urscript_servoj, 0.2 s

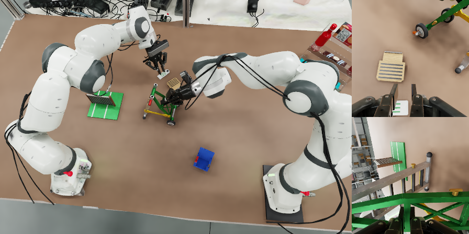R joints 26 34 28 -114 92 143 -41, 326 90 132, -27 85 -46, -6 -49 -87, 11. L joints -35 47 13 -79 -41 103 128, 543 128 94, -44 -35 -83, -69 72 6, 25. Camera -186 -4 1162, 39 2 -92, 8 -100 1
servoj([0.4488, 0.5878, 0.4880, -1.9947, 1.6012, 2.4896, -0.7209]) # right
rq_move(224) # right
servoj([-0.6183, 0.8227, 0.2316, -1.3708, -0.7110, 1.8022, 2.2298]) # left
rq_move(183) # left

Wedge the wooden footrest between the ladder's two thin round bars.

servoj([0.4495, 0.5903, 0.4857, -1.9907, 1.6032, 2.4959, -0.7195]) # right
rq_move(254) # right
servoj([-0.5494, 1.0604, 0.1389, -1.0938, -0.7734, 1.7393, 2.2714]) # left
rq_move(186) # left
